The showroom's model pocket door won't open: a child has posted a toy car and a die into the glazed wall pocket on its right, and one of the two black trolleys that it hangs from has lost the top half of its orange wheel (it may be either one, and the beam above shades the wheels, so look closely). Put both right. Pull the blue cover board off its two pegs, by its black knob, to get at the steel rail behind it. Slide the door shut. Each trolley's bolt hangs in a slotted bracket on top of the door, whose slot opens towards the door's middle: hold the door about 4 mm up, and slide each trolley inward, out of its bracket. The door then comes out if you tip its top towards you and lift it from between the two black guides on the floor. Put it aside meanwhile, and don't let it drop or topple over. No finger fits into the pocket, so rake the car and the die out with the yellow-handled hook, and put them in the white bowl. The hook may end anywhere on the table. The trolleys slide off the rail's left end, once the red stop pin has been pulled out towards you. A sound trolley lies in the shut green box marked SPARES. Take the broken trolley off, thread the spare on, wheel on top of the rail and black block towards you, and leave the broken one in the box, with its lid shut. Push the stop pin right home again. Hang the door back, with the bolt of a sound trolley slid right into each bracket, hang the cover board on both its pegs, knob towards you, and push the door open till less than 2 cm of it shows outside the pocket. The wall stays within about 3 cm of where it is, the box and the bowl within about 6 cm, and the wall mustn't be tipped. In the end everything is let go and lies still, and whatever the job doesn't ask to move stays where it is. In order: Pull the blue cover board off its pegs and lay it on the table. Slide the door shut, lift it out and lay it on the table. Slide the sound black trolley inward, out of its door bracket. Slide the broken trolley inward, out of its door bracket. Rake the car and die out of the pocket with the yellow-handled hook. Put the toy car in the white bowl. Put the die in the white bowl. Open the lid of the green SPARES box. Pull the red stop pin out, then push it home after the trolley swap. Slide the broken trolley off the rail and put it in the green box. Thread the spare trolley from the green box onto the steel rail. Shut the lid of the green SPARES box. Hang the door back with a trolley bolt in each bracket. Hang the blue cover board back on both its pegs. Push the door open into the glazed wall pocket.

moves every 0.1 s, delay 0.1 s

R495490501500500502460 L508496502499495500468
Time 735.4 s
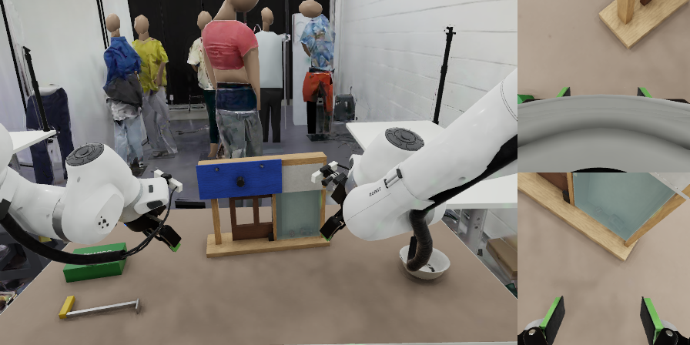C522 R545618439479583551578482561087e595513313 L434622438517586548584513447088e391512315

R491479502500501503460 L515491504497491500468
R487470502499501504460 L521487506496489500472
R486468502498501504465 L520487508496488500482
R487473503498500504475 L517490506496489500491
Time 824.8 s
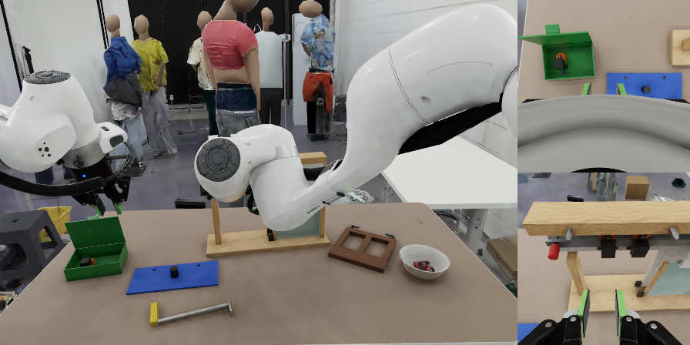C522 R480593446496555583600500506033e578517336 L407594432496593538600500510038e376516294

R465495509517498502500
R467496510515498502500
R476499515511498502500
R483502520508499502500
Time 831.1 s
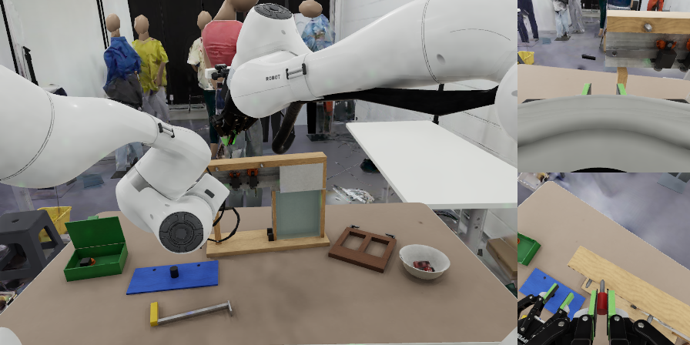C522 R478561458466580549581499558014e581517339 L459598449489528595599498512038e413516309

R501496505497494499490 L532497507517501502500
R501495505498494499490 L531497508517501502500
R501496505498494499490 L529498508517500502500e446515625
R501496505498494499490 L530495510518500501500e466529616
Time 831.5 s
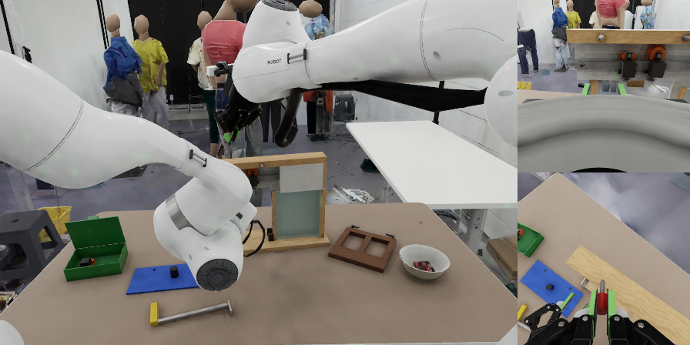C522 R479560460463582543576500565014e581518342 L471596452490505599599499510038e408516331

R500497503498496500490 L530496512516500502500e493532581
R499498500 L521499514510500502500e508524543
R498499498 L505493521504500501500
L500494518
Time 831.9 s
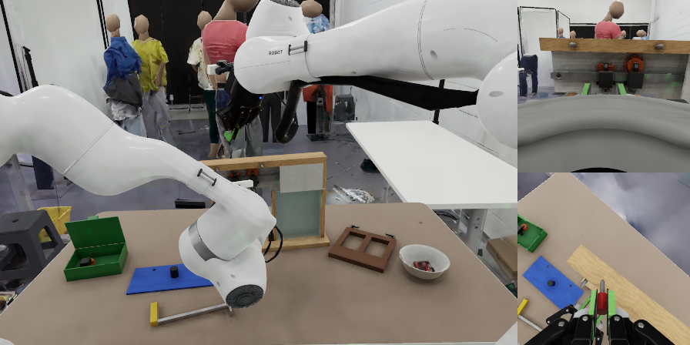C522 R479559461462583540573501568014e581519344 L480595458490487599599498510038e401525361

L500500508
L500501507
L499500508
L499500510
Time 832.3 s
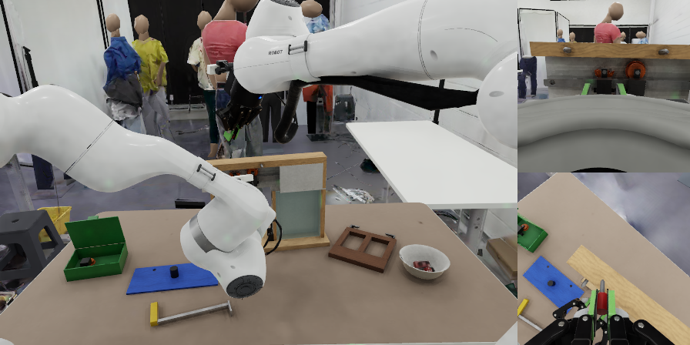C522 R479559461462583540573501568014e581519344 L480594462490486599599498510038e401526362

L499500508
L500500504
L499500504
L499500506
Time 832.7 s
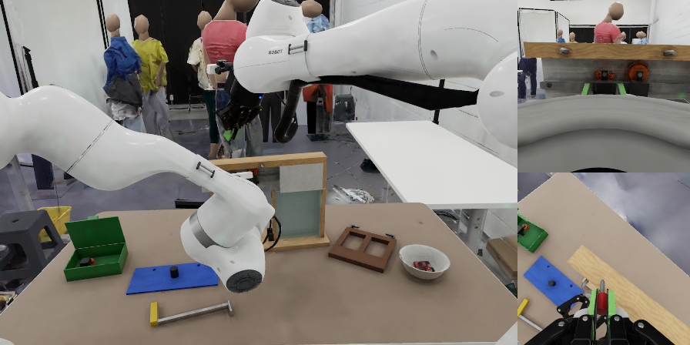C522 R479559461462583540573501569014e581519344 L480593465490486599599498510038e400527363

L499501508
L499501507
L500500504
hold
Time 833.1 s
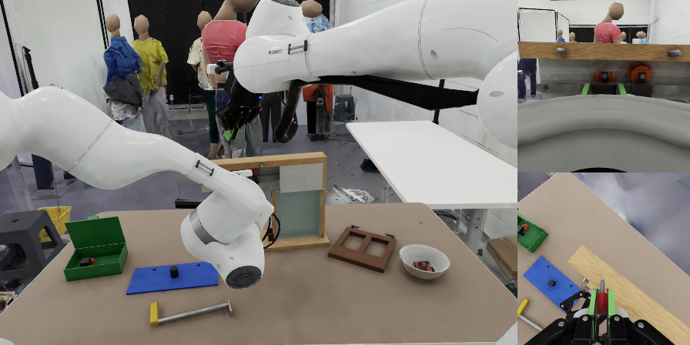C522 R479559461462583540573501569014e581519344 L479593467490486599599498510038e400527364

hold
hold
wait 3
L500501499500500501462
L500501500500500502462
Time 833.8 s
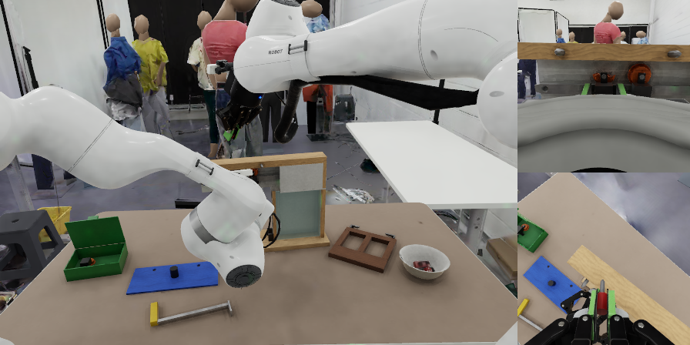C522 R479559461462583540573501569014e581519344 L480593467490486599600499510036e400527364

L501500500500500501466
L501499500500500500475
L500499500500500500479
L500500500500500501479
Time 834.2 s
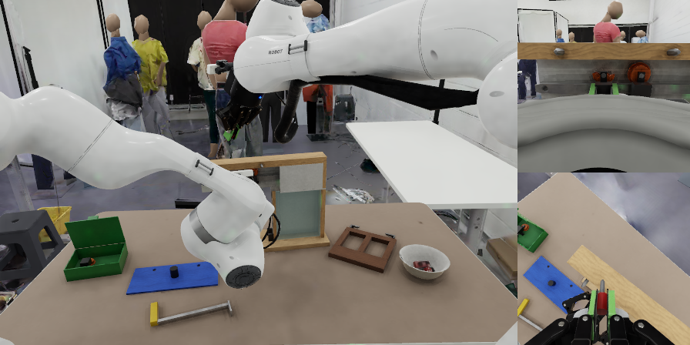C522 R479559461462583540573501569014e581519344 L480593467490487599600500510022e400527364

L500500500500500501479
hold
L495500500
L490499499
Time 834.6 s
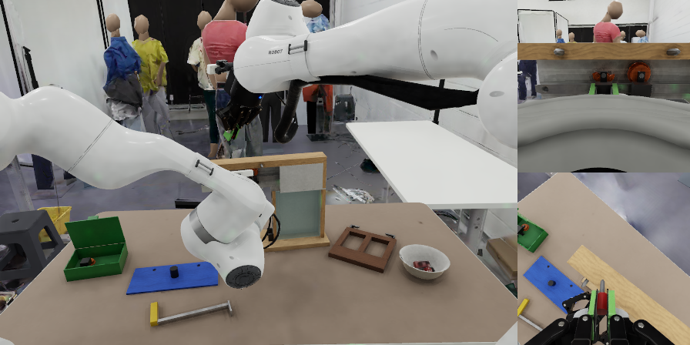C522 R479559461462583540573501569014e581519344 L480593467490487599600500510022e400527363

L477499498
L469499497
L464499497
L464499496
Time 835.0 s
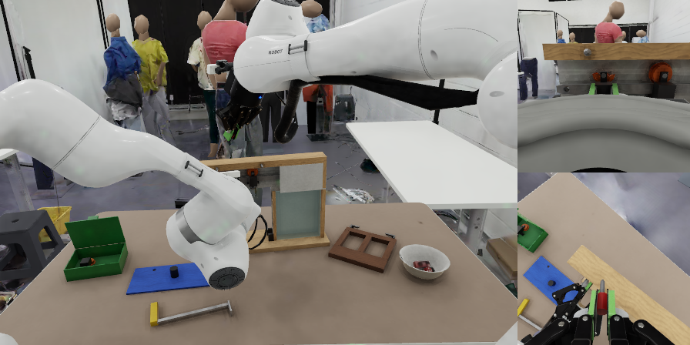C522 R479559461462583540573501569014e581519344 L472593467491486599600501510022e398523359

L464500496
L464500496
L465500496
L466500496
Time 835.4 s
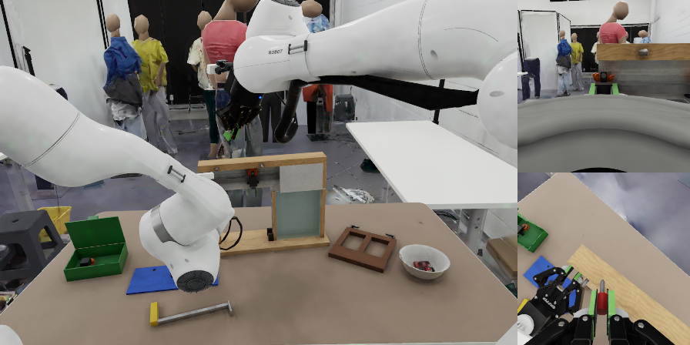C522 R479559461462583540573501569014e581519344 L456593465491486599600501510022e399517344

L474501496497499499490
L482502495494498498490
L486502495489496496490
L484503496486495496490
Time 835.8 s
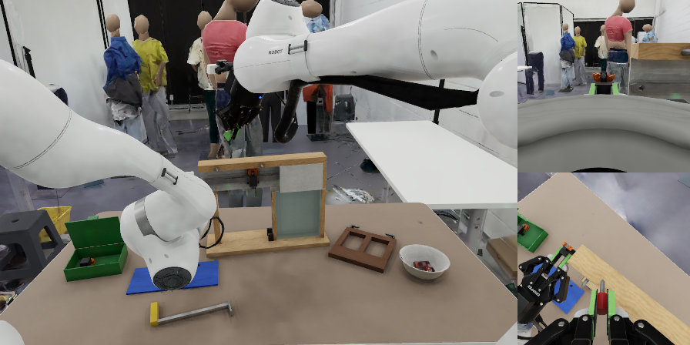C522 R479559461462583540573501569014e581519344 L445594464488493599599499512022e405514329

L484503496483495495490
L483504496483495495490e501500477
L482505495482494496490e496499485
L482506495482494496490
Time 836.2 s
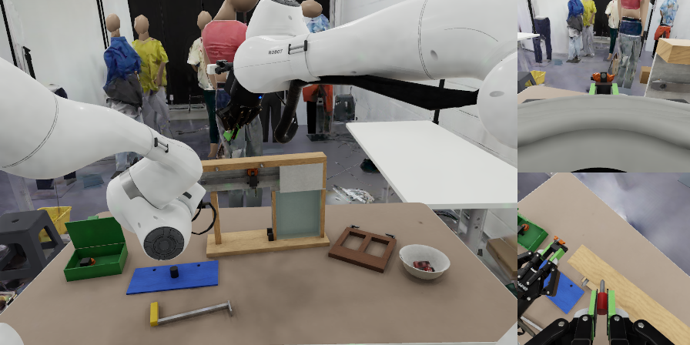C522 R479559461462583540573501569014e581519344 L438595462481517597598496520022e411515316

L483505495482494495490
L483503494482495495490
L483505494481494496490
L482505494482494496490
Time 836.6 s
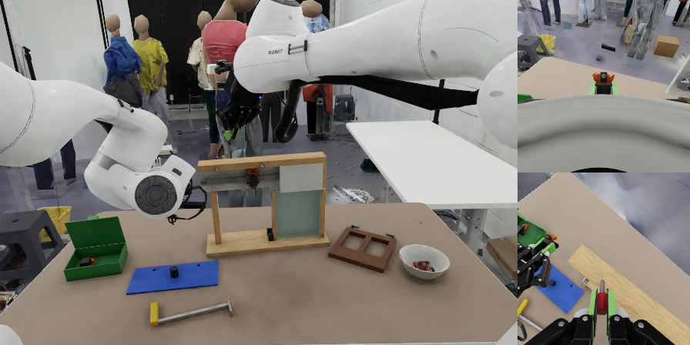C522 R479559461462583540573501569014e581519344 L432597460476540589596495528022e410514312

L483506493482494496490
L484507492481495495490
L482509491480497495490
L482512489480499495490
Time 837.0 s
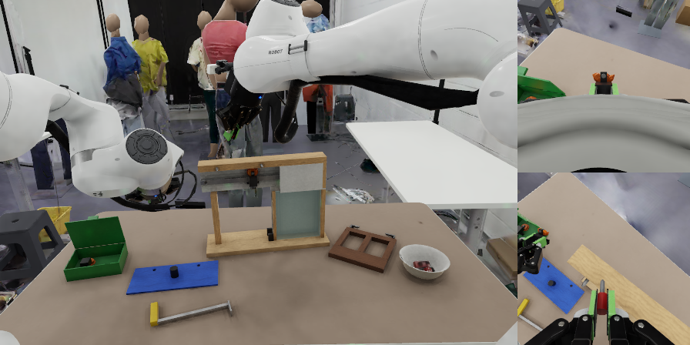C522 R479559461462583540573501569014e581519344 L424599457473566571592497538022e405513312

L481515484482503496490
L482519480482507496490
L481522477483508495490
L480522477484509495490
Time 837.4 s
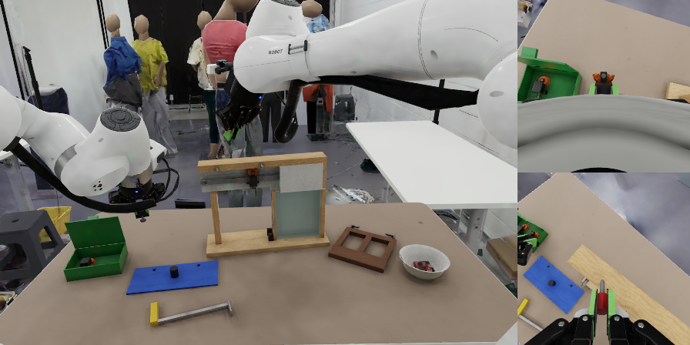C522 R479559461462583540573501569014e581519344 L416606451481583552594501533022e398512312

L481521478484510495490
L481522478484510495490
L478521487486507496490
L477521495488506497490
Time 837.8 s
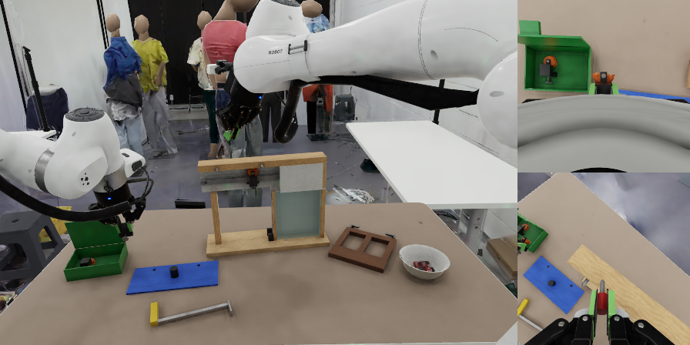C522 R479559461462583540573501569014e581519344 L406614442492594534598501520022e392512313

L475520505490504498490
L475518511492502498490
L475517513494501499490
L475518514494500499490
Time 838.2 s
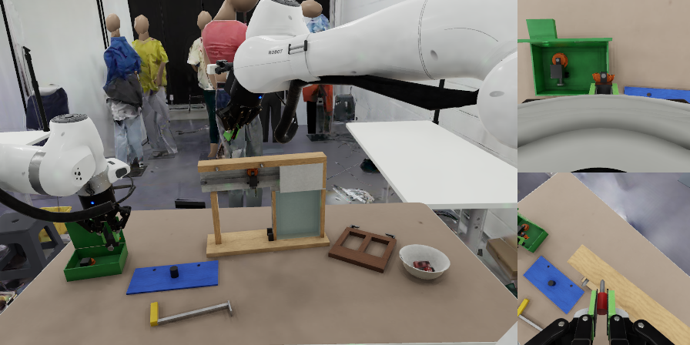C522 R479559461462583540573501569014e581519344 L396622444496598522599500516022e390512322

L481520510495500499490
L488522508496500499490
L496514503
L498511502
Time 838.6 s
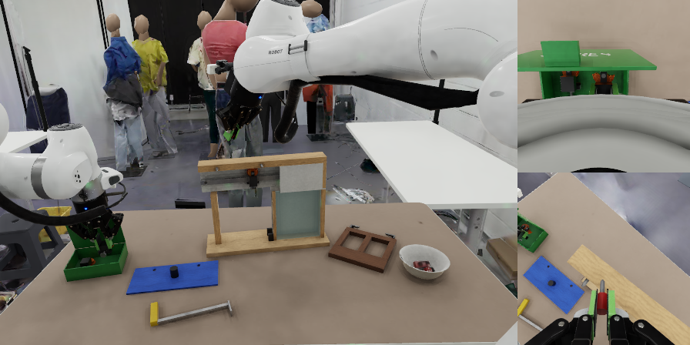C522 R479559461462583540573501569014e581519344 L388630448497599516599500516022e390513332

L499512499
L499512499
L499511500
L500509500
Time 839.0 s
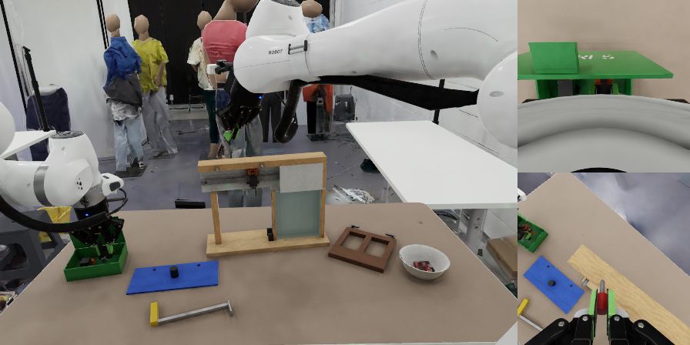C522 R479559461462583540573501569014e581519344 L388634449497599516599500516022e390514335

L500509499
L500509499
L500507499
L500506499
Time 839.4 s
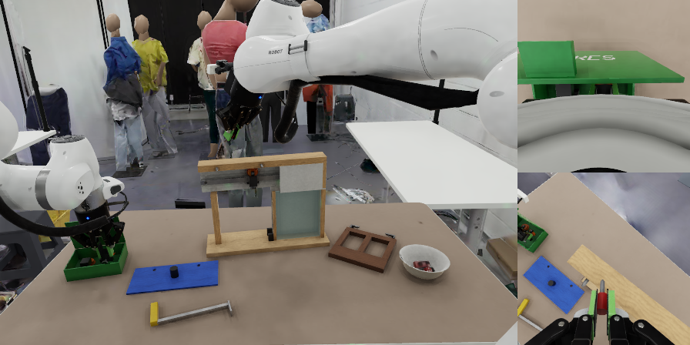C522 R479559461462583540573501569014e581519344 L388637449497599516599500516022e390514336

L500507499
L500508499
L501509499
L501510500
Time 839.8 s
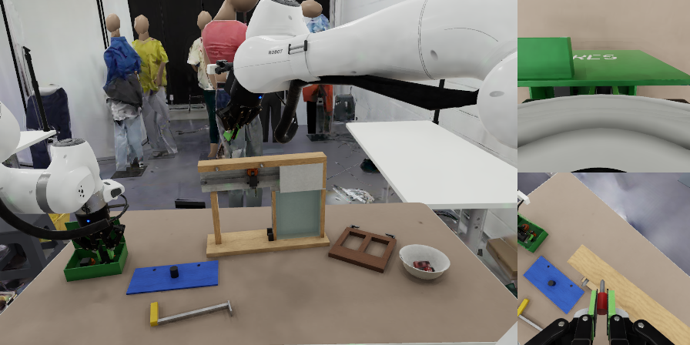C522 R479559461462583540573501569014e581519344 L388639449497599516599500516022e390514337

L501506499
L500503499
hold
hold
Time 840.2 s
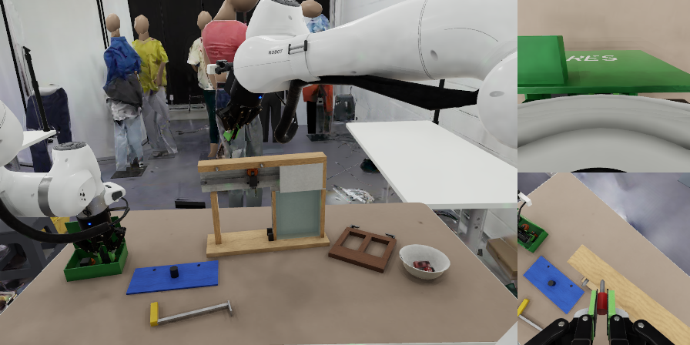C522 R479559461462583540573501569014e581519344 L388641449497599516599500516022e390515339

hold
hold
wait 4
L500500499500500500514
L500500500500500500514
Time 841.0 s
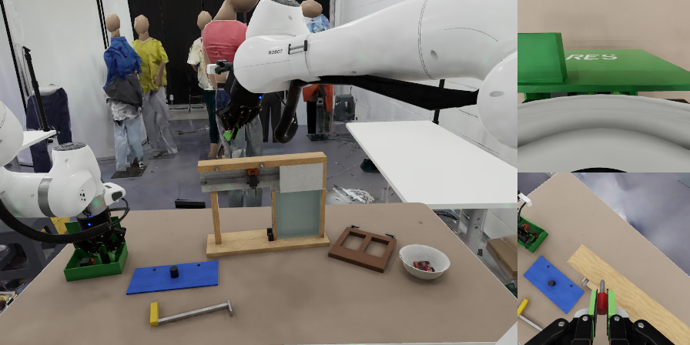C522 R479559461462583540573501569014e581519344 L388641449497599516599500516022e390515339

L500500500500500500514
L500500500500500500506
L500489500
L500479500
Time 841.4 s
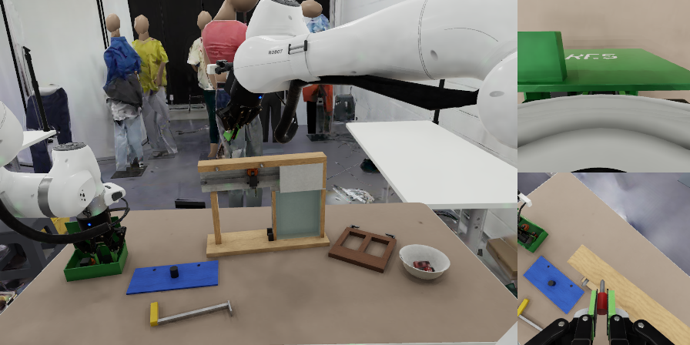C522 R479559461462583540573501569014e581519344 L388641449497599516599500516036e390514338

L493478498
L487487497498500500500
L479498497496500500500
L477501497496500500500
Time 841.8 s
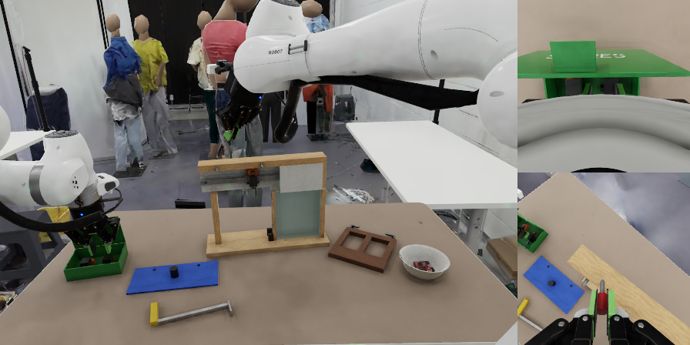C522 R479559461462583540573501569014e581519344 L384634448498599514599500516036e390514334

L477502498496500499500
L481502498497500499500
L487504499
L490507499498500500500
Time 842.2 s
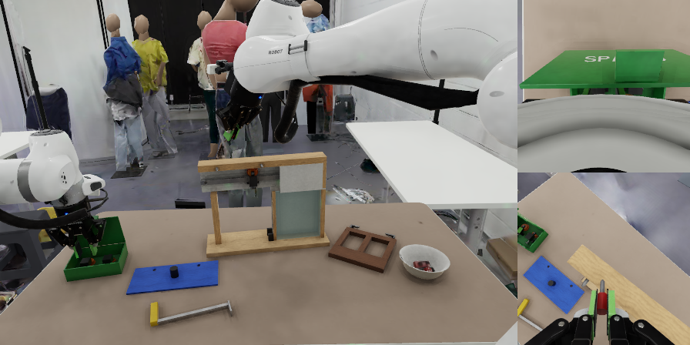C522 R479559461462583540573501569014e581519344 L375634446498600509599500516036e388514336

L495510499
L497510501
L500508502
L500508501
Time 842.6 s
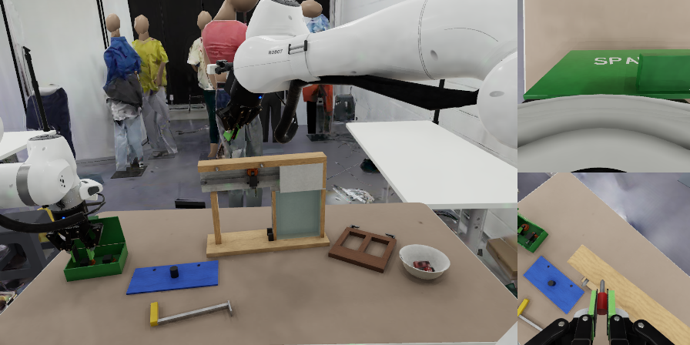C522 R479559461462583540573501569014e581519344 L373638446499600508599500516036e388515338

L500507501
L500507500
L500507500
L500507501
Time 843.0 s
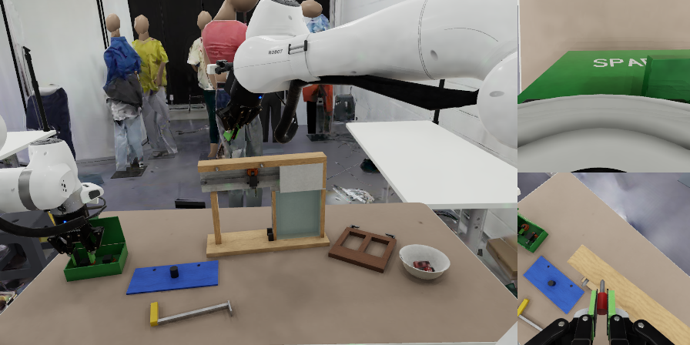C522 R479559461462583540573501569014e581519344 L373640446499600508599500516036e388515340

L500504501
L500502501
hold
hold
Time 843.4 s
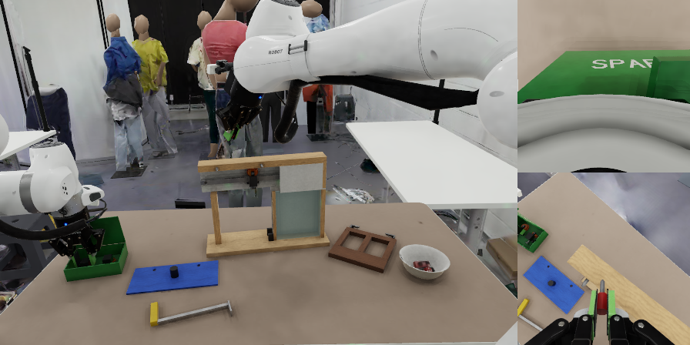C522 R479559461462583540573501569014e581519344 L373642446499600508599500516036e388515341

L500500501501500500465
L500500501501500500465
L500501499500500500468
L500500499500500500478
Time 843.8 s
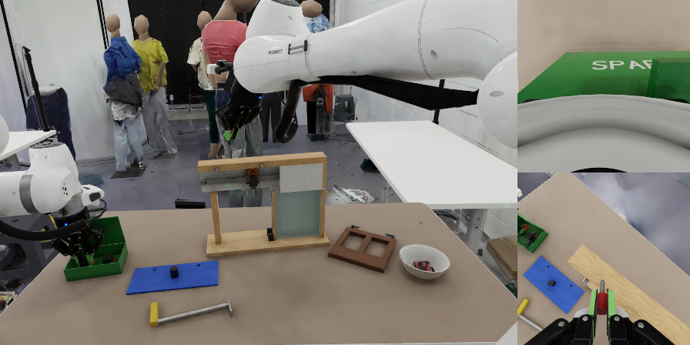C522 R479559461462583540573501569014e581519344 L373642446499600508599500516022e388515341

L500500499500500500479
L500500499500500500479
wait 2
L500495502
L500490503
L500479503
L499472502
L503469500
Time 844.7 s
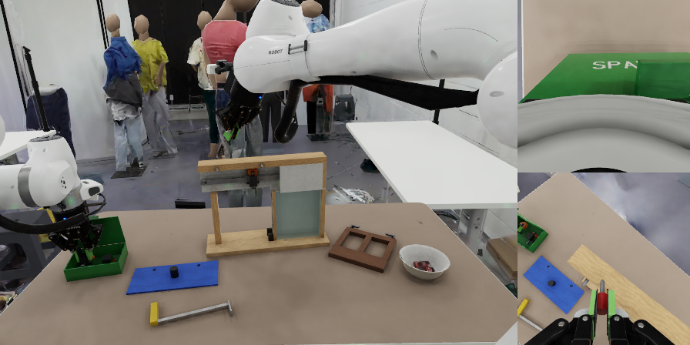C522 R479559461462583540573501569014e581519344 L373636447499600509599500516022e388514338

L507470499501500501490
L519478496503500501490
L527486493505499501490
L532491491506499501490
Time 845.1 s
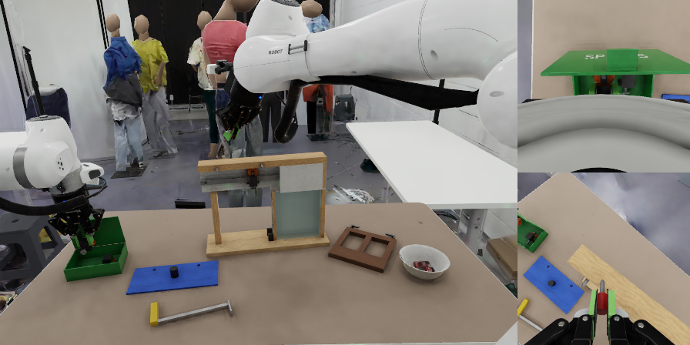C522 R479559461462583540573501569014e581519344 L377626447498599511599500516022e389513331

L531491493506499502490
L530489493506499502490
L531490493506500501490
L531490494506500501490
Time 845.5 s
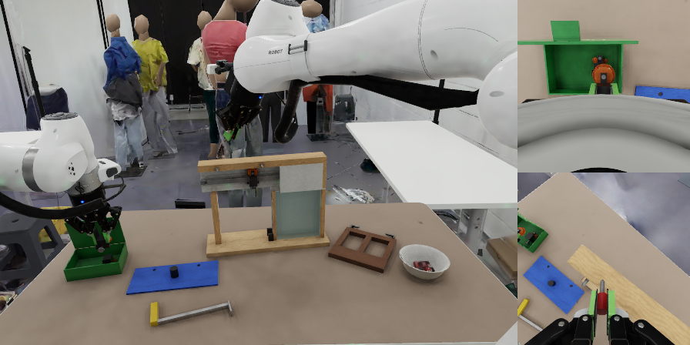C522 R479559461462583540573501569014e581519344 L393621443496598520599500517022e391512320

L531489495507499502490
L531486501509499504490
L530485505510499504490
L525483512511499505490
